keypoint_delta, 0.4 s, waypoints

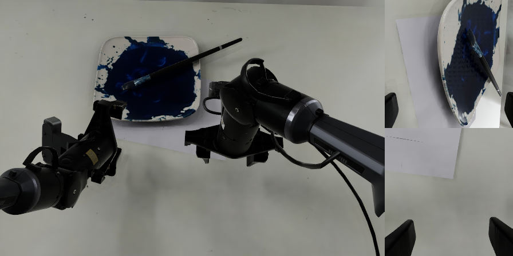R 67 635 284, -4 100 2, 100 4 -6, 70. L -150 653 354, 24 59 77, 18 -80 56, 98. Camera 723, 0 88 48, 100 0 0

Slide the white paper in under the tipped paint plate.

R503496498506502498497499498 L501476490502478505505495513
